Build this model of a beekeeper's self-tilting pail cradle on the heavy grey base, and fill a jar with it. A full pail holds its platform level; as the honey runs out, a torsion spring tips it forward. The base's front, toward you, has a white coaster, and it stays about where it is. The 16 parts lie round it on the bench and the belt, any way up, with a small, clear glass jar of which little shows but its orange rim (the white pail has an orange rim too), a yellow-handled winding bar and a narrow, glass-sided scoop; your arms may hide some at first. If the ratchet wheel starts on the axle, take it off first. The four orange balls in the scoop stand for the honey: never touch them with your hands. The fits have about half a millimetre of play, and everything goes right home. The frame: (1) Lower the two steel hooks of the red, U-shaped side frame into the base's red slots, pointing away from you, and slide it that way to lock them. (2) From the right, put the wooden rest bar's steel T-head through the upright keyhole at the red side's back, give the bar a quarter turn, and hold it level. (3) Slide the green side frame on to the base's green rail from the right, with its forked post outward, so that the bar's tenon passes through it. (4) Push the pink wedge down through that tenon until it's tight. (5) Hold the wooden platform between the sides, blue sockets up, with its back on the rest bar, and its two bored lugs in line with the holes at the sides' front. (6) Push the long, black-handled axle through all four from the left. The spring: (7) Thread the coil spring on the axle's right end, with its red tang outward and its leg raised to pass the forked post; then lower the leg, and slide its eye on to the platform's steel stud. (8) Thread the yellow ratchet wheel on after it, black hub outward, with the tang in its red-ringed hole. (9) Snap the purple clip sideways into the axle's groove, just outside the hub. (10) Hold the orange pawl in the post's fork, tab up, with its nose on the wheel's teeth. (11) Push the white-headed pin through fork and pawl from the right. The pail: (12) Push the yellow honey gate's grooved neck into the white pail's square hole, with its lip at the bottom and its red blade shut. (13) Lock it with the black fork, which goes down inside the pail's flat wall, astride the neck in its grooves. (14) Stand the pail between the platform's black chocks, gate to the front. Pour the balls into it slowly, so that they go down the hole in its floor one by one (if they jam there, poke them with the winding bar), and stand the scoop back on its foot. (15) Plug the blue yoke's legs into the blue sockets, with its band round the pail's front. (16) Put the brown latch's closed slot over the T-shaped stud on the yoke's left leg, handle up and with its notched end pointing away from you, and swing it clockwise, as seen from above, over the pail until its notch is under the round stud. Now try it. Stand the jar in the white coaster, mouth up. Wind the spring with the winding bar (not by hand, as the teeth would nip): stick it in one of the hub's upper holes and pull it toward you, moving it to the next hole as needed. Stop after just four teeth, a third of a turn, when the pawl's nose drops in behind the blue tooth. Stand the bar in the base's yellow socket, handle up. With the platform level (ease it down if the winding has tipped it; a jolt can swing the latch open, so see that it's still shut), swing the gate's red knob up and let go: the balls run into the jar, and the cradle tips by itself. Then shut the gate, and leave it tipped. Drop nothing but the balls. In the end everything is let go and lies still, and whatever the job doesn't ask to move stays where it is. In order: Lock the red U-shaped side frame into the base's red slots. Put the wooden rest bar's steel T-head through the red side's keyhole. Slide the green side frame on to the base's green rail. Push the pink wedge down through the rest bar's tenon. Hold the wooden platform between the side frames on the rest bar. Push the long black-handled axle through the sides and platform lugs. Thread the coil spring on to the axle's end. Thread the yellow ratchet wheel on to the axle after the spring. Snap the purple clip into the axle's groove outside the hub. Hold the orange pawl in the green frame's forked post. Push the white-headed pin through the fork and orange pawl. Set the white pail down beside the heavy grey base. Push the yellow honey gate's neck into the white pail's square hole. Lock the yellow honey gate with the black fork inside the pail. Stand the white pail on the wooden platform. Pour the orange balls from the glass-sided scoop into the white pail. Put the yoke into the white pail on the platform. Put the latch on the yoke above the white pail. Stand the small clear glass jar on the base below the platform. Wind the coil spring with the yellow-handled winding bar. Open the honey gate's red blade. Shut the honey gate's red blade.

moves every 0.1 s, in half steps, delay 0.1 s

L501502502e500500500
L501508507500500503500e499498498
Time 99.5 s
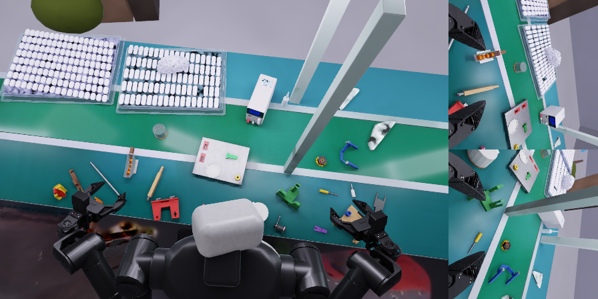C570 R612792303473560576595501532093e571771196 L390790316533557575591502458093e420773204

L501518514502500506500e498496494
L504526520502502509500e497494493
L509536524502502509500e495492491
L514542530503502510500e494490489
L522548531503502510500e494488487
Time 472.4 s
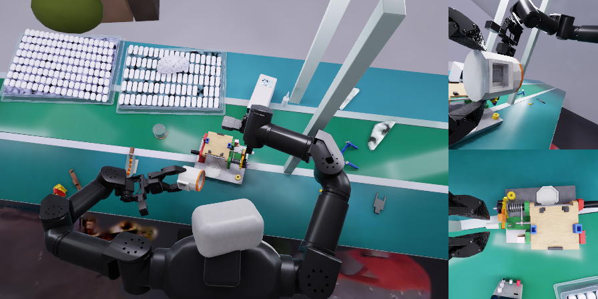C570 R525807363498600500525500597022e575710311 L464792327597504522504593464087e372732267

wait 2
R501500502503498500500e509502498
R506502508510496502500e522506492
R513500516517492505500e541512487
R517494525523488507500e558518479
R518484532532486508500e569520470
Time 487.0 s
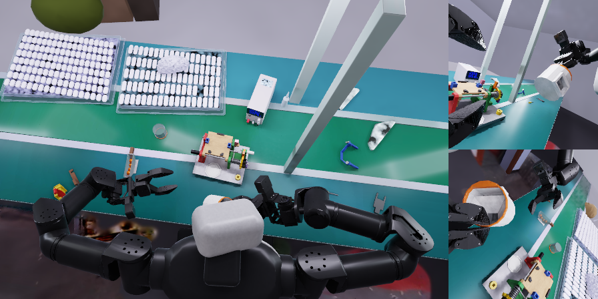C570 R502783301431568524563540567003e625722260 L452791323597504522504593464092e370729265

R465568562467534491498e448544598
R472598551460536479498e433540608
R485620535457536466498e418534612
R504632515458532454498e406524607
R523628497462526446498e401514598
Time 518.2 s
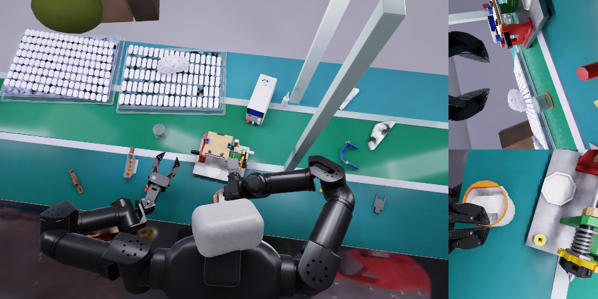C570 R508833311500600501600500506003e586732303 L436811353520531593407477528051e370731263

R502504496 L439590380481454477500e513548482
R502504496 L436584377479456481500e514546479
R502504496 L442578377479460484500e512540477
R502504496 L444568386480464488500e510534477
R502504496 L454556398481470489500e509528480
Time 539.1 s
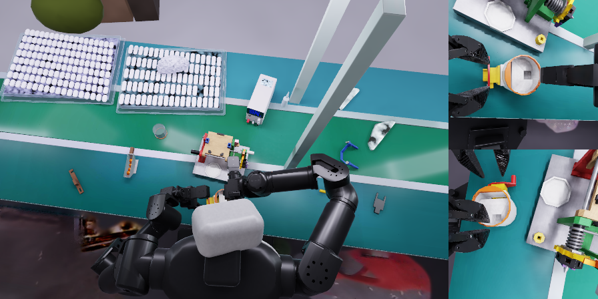C570 R508827311501600501600499505011e588728303 L478835308549587505508501400043e403776235

hold
R497500500e503502497
R494500499502502506500e511510491
R488500502507502512500e526518481
R487498503511504520500e539528469
R484492505513506523500e549534458
R488484510517510525500e555538448
R489474514521512529500e561538438
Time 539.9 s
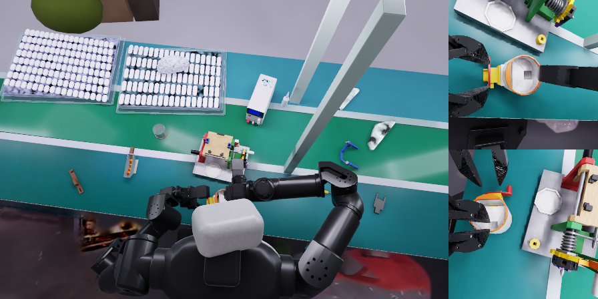C570 R504826313487598512599513503011e595733297 L478835308549587505508501400043e403776235

R497462518525514531500e566534426
R507450525530516530500e567528417
R517436527533516528500e565520412
R527422530536516525500e563510406
R537408529539514523500e559498404
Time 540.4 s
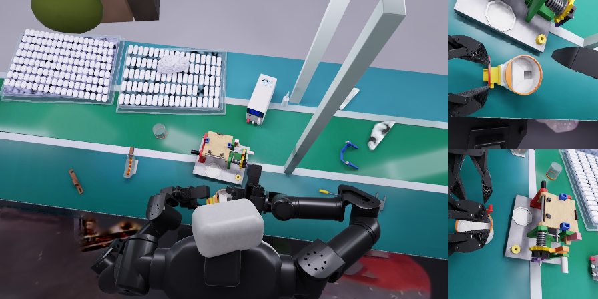C570 R505813321465585541592538499011e611740278 L478835308549587505508501400043e403776235

R544398523541514519500e556486404
R548390518541512516500e549474409
R545386508541508513500e543464416
R542384502540504509500e536456424
R532388492535502505500e530454435
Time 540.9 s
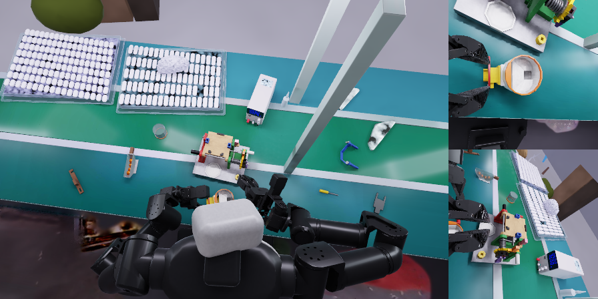C570 R515784327459556572586551509011e623735256 L478835308549587505508501400043e403776235

R524394488532500505500e523454446
R515406483528498503500e517456458
R510426484523498500500e513462469
R504442486517496499500e508470478
R502466490510498500500e506480485
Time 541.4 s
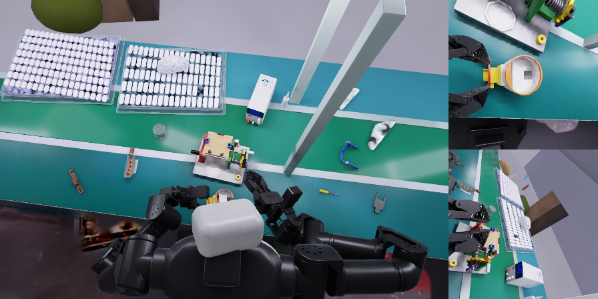C570 R519759323456533583584549524011e628725245 L478835308549587505508501400043e403776235

R503488497e502492493
hold
hold
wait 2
R505502503e502496499
R514508511503502495500e502496496
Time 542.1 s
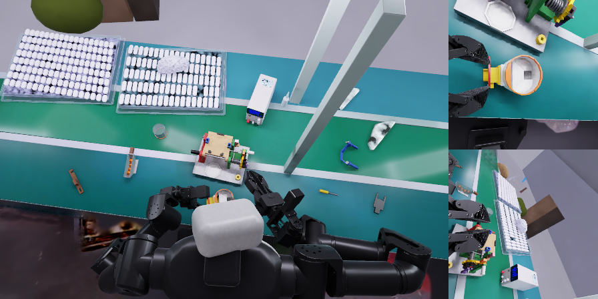C570 R519757323456532584584549525011e629723243 L478835308549587505508501400043e403776235

R528516521510504490500e501494494
R540524530515504483500e502492493
R553532537516506479500e502488490
R564538541520504471500e502486490
R572546542524502466500e502484490
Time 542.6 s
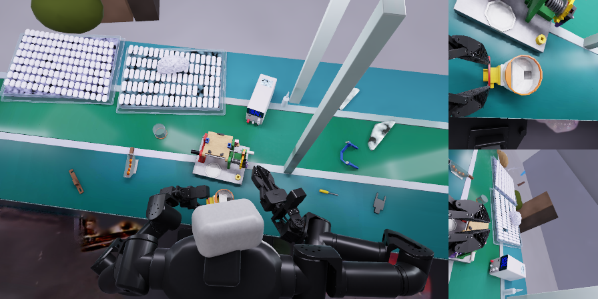C570 R528761330462527589590535528011e629721242 L478835308549587505508501400043e403776235

R581552540524500460500e502482490
R587558535525498454500e504480492
R589564528525494449500e503476495
R592574518522488444500e502474499
R594578509521482440500e503470503
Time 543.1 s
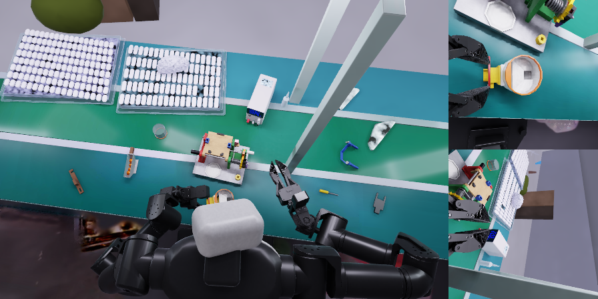C570 R550776339467518593592485536011e630716241 L478835308549587505508501400043e403776235

R597586499518476434500e500468510
R598600488513472430500e500470516
R600606478509466428500e499474518
R604612467503460428500e499476521
R617614460501458428500e499478527
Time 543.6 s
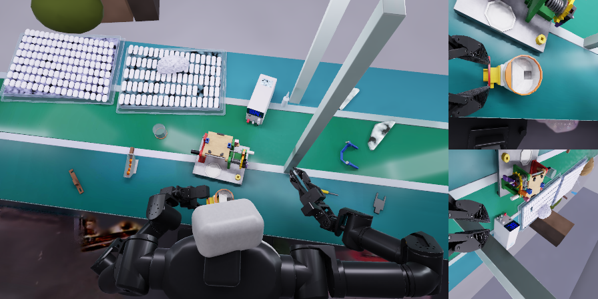C570 R573800335455531584552433553011e630709244 L478835308549587505508501400043e403776235

R627614454498456427500e497482531
R637612446491454428500e495486532
R647604443486454429500e495488535
R658592444485454430500e495492538
R665582446483456434500e493500539
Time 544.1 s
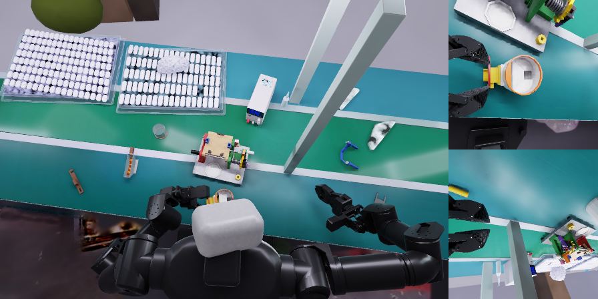C570 R604824322453563562486425565011e629706250 L478835308549587505508501400043e403776235

R667568449481458438500e492504538
R666552454479460440500e492508538
R662536462480462444500e492510535
R654524471481466448500e491514533
R643514477482470453500e491516530
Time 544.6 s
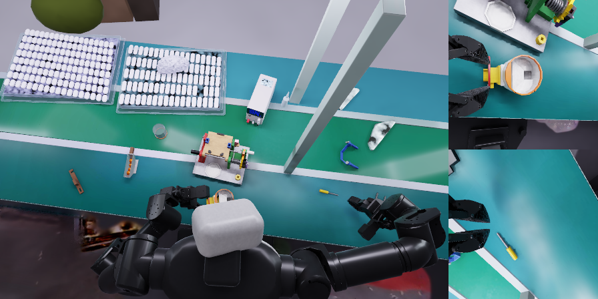C570 R645839310477591535430460559011e627707259 L478835308549587505508501400043e403776235

R627504482483474460500e493516526
R612498489487478464500e492516522
R593496491488482469500e494514518
R573494492488486476500e494512515
R550492498492490483500e496510511
